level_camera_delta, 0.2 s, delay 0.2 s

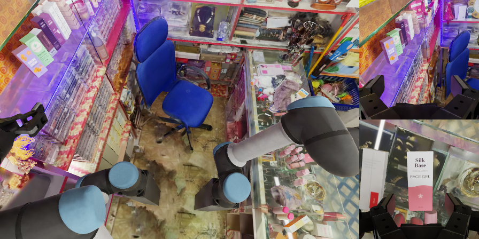R 848 995 322, 0 100 0, 22 0 -97, 65. L -369 378 221, -19 43 88, 98 11 16, 85. Camera 1122, 2 89 46, 100 -2 0

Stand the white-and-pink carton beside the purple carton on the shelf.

R513575501500500500501 L500500500500500500500
